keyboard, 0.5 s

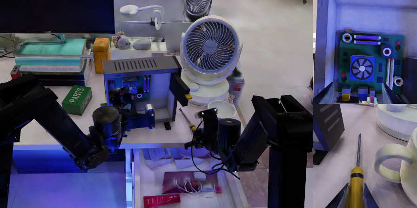R 174 682 690, -36 41 84, 92 0 40, 18. L -58 530 667, 19 -2 98, 7 100 0, 62. Camera 699, 3 64 77, 100 -5 0

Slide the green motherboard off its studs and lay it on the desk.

R> x18 L> d11 r2 w5 i1 e1 j2
